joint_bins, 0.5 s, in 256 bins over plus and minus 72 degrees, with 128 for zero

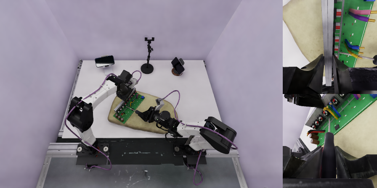R joints 53 78 16 48 2 50, 201 -3 108, 62 75 -25, 38 -56 -73, 26. L joints -32 102 82 -53 1 3, 309 113 112, 25 -17 -95, -57 -82 0, 16. Camera -157 3 970, 51 0 -86, 0 -100 0

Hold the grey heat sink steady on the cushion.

128 132 130 131 128 128 0 128 128 128 128 128 128 0
